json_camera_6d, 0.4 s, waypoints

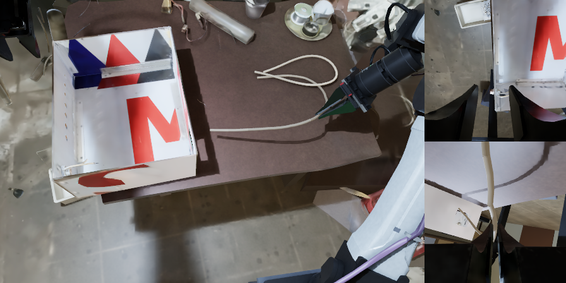R 249 -66 670, -57 42 71, 57 82 -3, 6. L -312 -150 486, -11 12 99, 98 -13 13, 39. Camera 655, 7 -42 -90
{"right": {"position": [0.249, -0.066, 0.670], "rotation": [0.590, -0.389, 0.708, 0.574, 0.819, -0.028], "gripper": 0.006}, "left": {"position": [-0.312, -0.150, 0.486], "rotation": [-0.143, -0.985, 0.100, 0.983, -0.130, 0.127], "gripper": 0.039}}

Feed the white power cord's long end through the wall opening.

{"right": {"position": [0.238, -0.060, 0.654], "rotation": [0.538, -0.357, 0.764, 0.566, 0.824, -0.014], "gripper": 0.000}, "left": {"position": [-0.312, -0.150, 0.486], "rotation": [-0.150, -0.983, 0.103, 0.983, -0.137, 0.123], "gripper": 0.040}}
